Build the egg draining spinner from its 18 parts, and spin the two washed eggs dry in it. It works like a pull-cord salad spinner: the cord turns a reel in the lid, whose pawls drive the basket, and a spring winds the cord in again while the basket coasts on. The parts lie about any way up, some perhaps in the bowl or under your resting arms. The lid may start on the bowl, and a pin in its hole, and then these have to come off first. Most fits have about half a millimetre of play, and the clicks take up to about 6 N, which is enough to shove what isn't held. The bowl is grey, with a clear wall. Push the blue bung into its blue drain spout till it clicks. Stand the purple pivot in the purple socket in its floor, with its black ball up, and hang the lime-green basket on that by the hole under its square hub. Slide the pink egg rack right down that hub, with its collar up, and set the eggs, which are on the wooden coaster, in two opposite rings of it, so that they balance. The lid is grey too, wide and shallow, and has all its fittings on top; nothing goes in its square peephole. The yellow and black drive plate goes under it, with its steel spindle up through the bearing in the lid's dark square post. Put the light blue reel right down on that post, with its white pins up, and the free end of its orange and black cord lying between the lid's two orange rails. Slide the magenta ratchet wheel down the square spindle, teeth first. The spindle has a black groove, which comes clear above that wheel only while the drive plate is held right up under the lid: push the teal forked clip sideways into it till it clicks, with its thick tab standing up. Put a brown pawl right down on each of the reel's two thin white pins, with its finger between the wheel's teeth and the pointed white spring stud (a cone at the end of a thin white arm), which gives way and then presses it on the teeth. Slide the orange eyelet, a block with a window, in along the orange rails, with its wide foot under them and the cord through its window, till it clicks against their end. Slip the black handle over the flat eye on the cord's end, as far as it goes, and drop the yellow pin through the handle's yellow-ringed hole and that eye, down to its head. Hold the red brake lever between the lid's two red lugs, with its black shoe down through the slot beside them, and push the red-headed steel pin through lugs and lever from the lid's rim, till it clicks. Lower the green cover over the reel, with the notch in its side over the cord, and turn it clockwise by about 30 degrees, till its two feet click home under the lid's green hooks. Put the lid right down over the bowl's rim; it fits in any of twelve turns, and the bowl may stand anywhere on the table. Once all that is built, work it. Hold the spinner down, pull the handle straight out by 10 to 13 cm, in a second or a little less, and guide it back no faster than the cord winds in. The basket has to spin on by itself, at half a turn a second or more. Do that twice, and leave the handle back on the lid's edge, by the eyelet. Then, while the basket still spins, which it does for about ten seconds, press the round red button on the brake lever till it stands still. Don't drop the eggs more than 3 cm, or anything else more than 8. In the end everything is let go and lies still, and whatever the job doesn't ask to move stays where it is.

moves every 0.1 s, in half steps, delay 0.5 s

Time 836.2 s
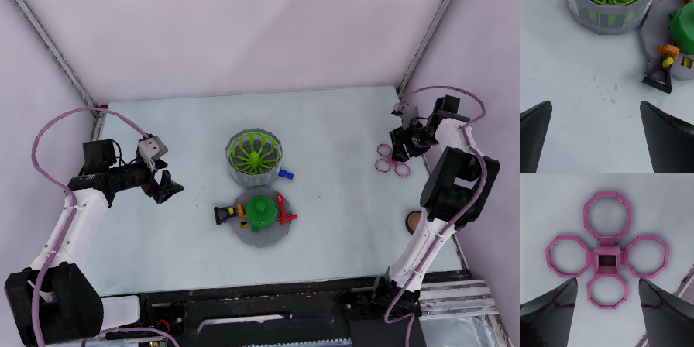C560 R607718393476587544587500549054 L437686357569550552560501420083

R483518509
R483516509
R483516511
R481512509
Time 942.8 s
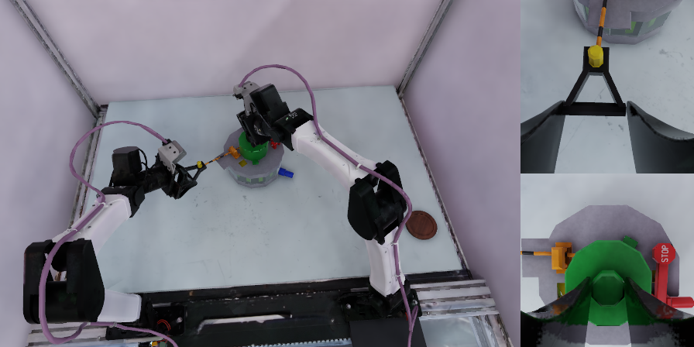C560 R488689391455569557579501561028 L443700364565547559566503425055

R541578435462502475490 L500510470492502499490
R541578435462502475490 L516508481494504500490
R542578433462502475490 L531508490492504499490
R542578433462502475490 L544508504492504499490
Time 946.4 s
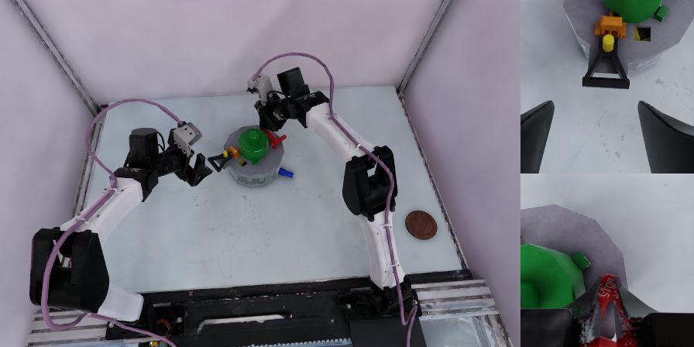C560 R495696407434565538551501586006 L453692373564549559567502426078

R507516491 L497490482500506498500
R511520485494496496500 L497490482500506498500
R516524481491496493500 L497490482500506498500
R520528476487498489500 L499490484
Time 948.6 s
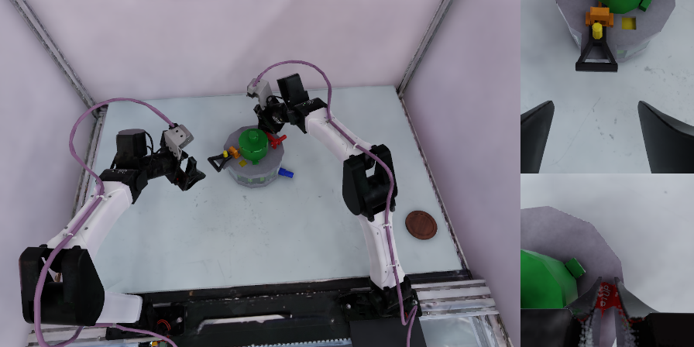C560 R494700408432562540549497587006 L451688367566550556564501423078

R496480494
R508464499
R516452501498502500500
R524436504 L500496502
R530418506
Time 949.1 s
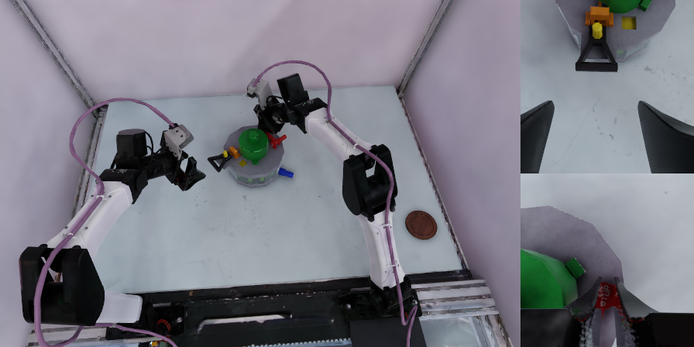C560 R494700408432562540548497588006 L451688367566550556564500423078

R542398501506500504500
R549384492507500507500 L498498502
R550380482509498507500 L498496502
R546366474513496509500
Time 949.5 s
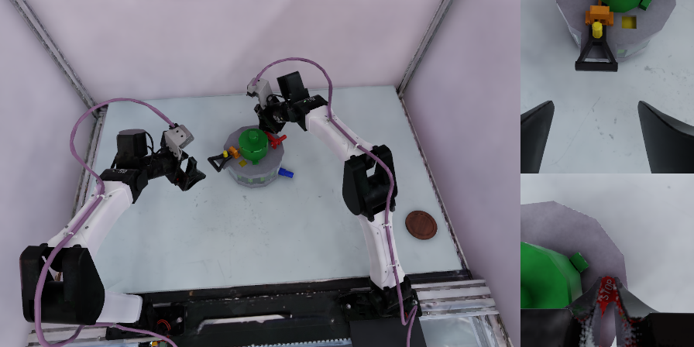C560 R495699407433564538548499588006 L451689367566550556564500423078

R524368478517494513500
R507388483517492513500
R493416485513492513500
R489440487509492511500
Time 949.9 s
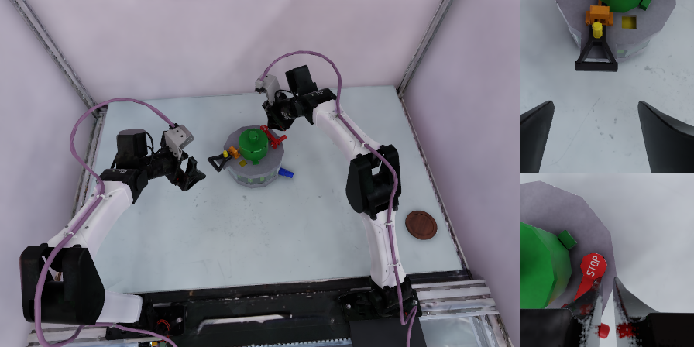C560 R503697407437569536551501586006 L451689367566550556564500423078

R489446489507494509500
R489444493509494511500
R490444495509496509500
R492446497511496509500
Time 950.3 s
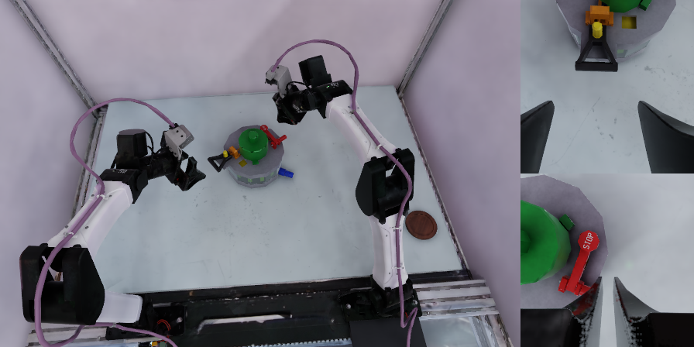C560 R508687405437567539551499586006 L451689367566550556564500423078

R494454502509498507500
R496470504508500505500
R497488508
R499502508
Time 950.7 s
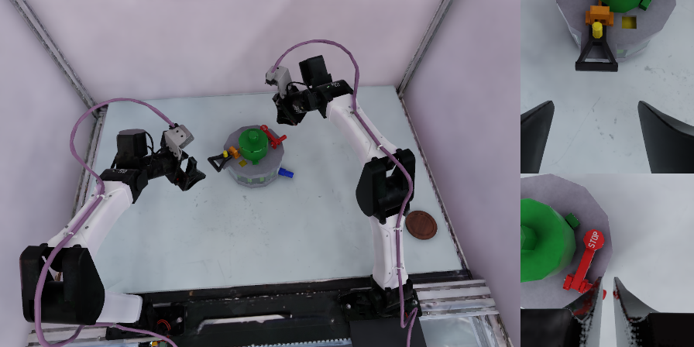C560 R508686404435567537550500587006 L451689367566550556564500423078

R499504508
R499504508
R499504508
R499504508
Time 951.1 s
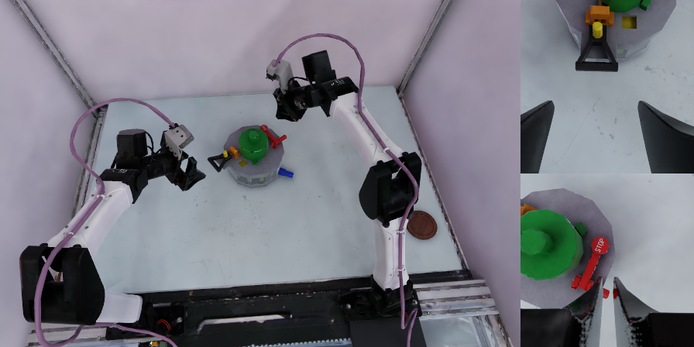C560 R507680403432563538548499588006 L451689367566550556564500423078

R500506506
R500506504
R502508504
R502508502
R502508502
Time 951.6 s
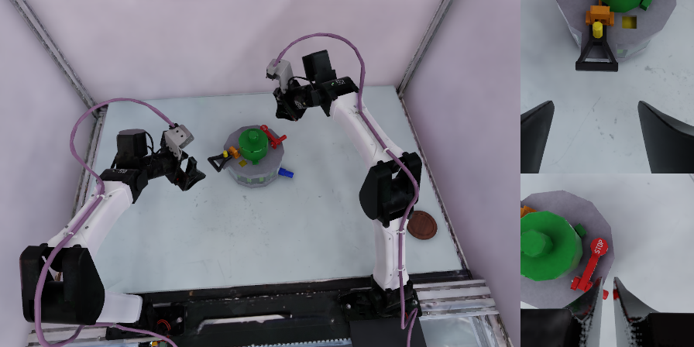C560 R507679404432562539548498588006 L451689367566550556564500423078

R502508502
R502508502
R500508502
R500506500
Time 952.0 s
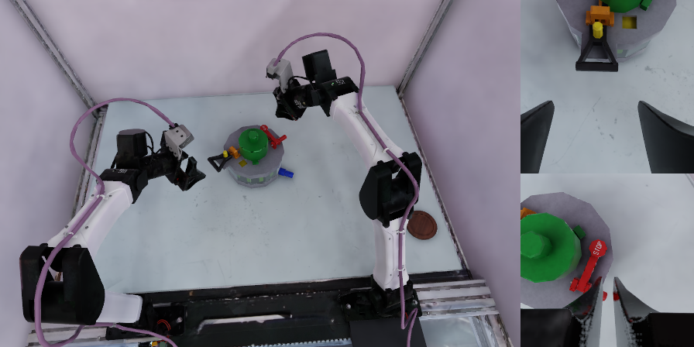C560 R507679404432562539548497587006 L451689367566550556564500423078

R500506500
R500508500
R500508500
R500508500
R500506500
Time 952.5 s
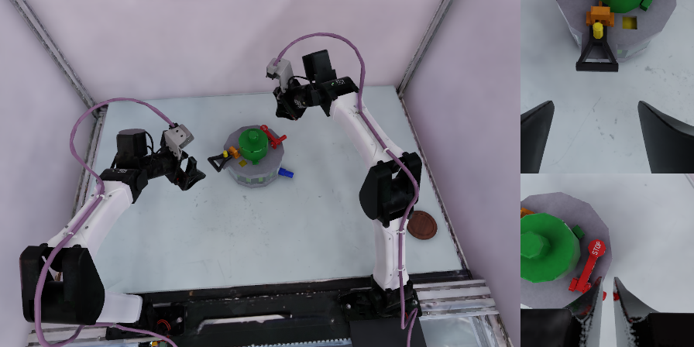C560 R507679404432562540549497587006 L451689367566550556564500423078

R500506500
R500504500
hold
hold
hold
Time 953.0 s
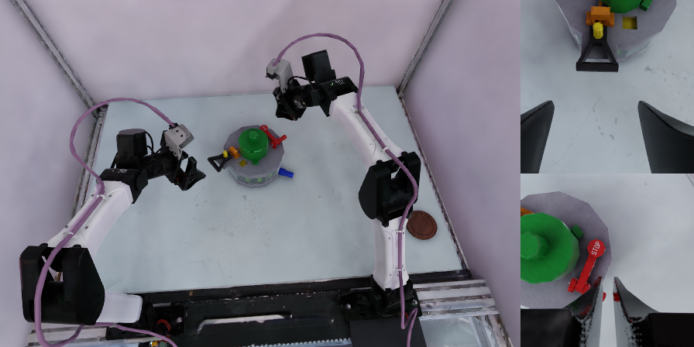C560 R507680404433562540549498587006 L451689367566550556564501423078

done
